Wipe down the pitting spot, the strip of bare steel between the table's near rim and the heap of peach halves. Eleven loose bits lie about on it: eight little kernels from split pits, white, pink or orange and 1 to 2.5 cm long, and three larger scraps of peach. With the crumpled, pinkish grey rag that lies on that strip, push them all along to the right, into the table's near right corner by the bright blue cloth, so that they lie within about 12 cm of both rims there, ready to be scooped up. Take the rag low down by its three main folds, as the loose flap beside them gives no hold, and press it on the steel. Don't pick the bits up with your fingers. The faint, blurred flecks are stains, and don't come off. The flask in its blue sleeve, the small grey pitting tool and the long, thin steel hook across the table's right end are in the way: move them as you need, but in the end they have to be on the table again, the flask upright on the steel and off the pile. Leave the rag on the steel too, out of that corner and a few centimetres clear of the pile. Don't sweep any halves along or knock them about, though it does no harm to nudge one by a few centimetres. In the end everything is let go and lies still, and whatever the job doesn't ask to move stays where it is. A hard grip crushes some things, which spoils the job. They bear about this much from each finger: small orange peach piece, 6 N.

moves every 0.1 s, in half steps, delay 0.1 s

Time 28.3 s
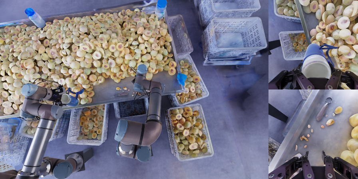C577 R505822336499599488445509583045 L367769295525597497511500599083

R338506433495550490500
R350506434495548490500
R362506433497544492500
R376506436497540492500
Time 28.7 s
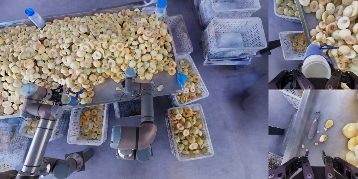C577 R486823328501599486464513592045 L367769295525597497511500599083

R390504439497536492500
R405502446497532492500
R422502452499526494500
R439502461499520494500
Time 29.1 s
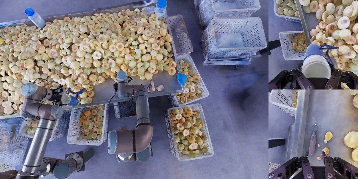C577 R474823322502599485476515596045 L367769295525597497511500599083

R455500472500514496500
R472500482500510498500
R483498489
R492498495
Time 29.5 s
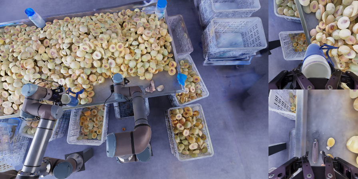C577 R468824318503599484484516597045 L367769295525597497511500599083

R496498498
R498496498
R498496500
hold
